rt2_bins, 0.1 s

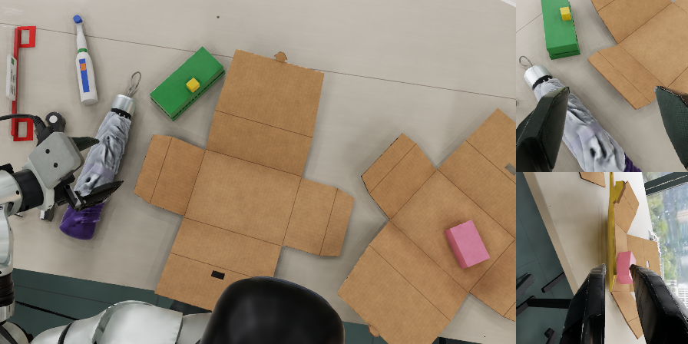R 57 -197 86, 87 36 -34, 44 -22 87, 19. L 187 288 126, 64 -50 -58, -62 -78 0, 65. Camera 77 26 922, 21 7 -98, 33 -95 0

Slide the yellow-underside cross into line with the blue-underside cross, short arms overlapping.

0 126 127 129 128 128 128 193 128 128 128 128 128 128 52
